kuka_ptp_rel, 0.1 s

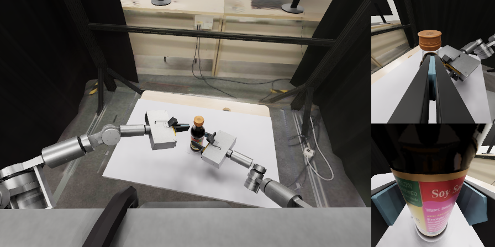R joints 119 -105 74 18 -54 40 -145, 496 -61 96, 58 80 -17, 81 -59 1, 61. L joints -117 -82 155 -80 -67 20 42, 478 -1 210, 29 -90 -33, -95 -30 0, 0. Torso joints 0. Base. Camera 76 -2 797, 58 0 -81, 0 -100 0

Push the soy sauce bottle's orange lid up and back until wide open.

R: GRIP(40.8)
L: PTP_REL {A1 -0.52, A2 0.00, A3 -0.33, A4 0.24, A5 -0.91, A6 0.38, A7 0.21}
